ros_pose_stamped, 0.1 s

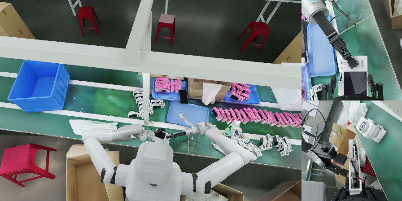R 337 -91 165, -20 92 -34, 52 -20 -83, 22. L 333 -44 188, 32 -60 -73, -80 24 -55, 68. Camera -126 20 1350, 55 4 -84, 9 -100 2
right_pose: {position: {x: 0.3372, y: -0.0913, z: 0.1648}, orientation: {x: -0.769, y: -0.278, z: -0.077, w: 0.570}}
right_gripper: {position: 0.0224}
left_pose: {position: {x: 0.3334, y: -0.0445, z: 0.1884}, orientation: {x: 0.496, y: -0.788, z: 0.364, w: 0.027}}
left_gripper: {position: 0.0681}

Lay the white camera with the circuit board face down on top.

right_pose: {position: {x: 0.3371, y: -0.0914, z: 0.1648}, orientation: {x: -0.769, y: -0.278, z: -0.077, w: 0.570}}
right_gripper: {position: 0.0000}
left_pose: {position: {x: 0.3199, y: -0.0584, z: 0.1882}, orientation: {x: 0.492, y: -0.793, z: 0.359, w: 0.021}}
left_gripper: {position: 0.0698}
